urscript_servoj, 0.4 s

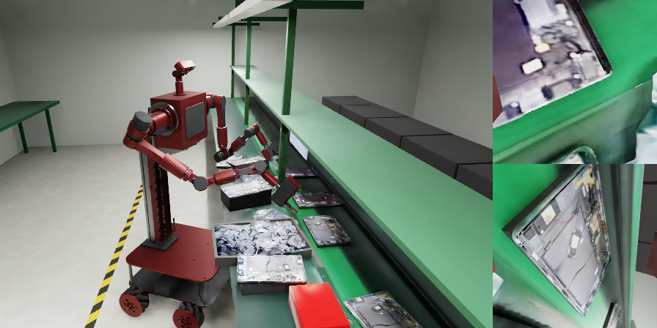R joints 147 -100 -124 -48 -10 56 -49, 735 -101 85, 82 -3 -57, 57 -2 82, 92. L joints -90 -84 110 -134 8 101 -19, 464 431 89, 55 1 -83, 2 -100 0, 92. Camera 1030 -1740 911, -32 88 -34, 94 34 0
servoj([2.5676, -1.7393, -2.1557, -0.8359, -0.1711, 0.9832, -0.8593]) # right
rq_move(0) # right
servoj([-1.5633, -1.4747, 1.9197, -2.3404, 0.1349, 1.7547, -0.3392]) # left
rq_move(1) # left

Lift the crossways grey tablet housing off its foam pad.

servoj([2.5720, -1.7420, -2.1527, -0.8108, -0.1681, 0.9674, -0.8616]) # right
rq_move(1) # right
